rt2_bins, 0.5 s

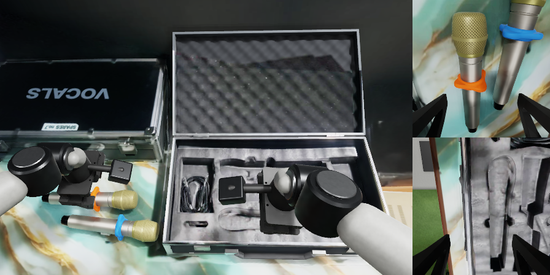R 428 -163 183, 0 17 -99, 100 2 1, 63. L 494 221 110, -1 0 -100, -100 -2 1, 74. Camera 191 -84 785, 56 7 -83, 6 -100 -4

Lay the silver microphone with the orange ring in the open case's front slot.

0 128 128 128 128 128 128 74 136 127 104 129 125 126 76
